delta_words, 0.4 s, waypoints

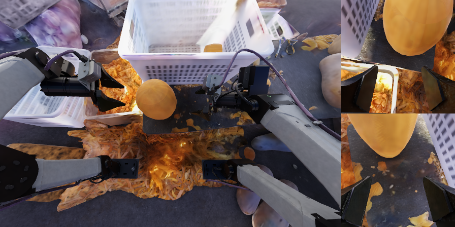R 105 420 192, -87 43 25, 23 -10 97, 86. L -188 382 208, 90 39 19, 22 -2 -98, 75. Camera 564, 0 95 32, 100 0 0

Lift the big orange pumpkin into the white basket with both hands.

R left 39 up 31 near 7 tipnear 2 cw 1 tipleft 16 open 1 L close 1
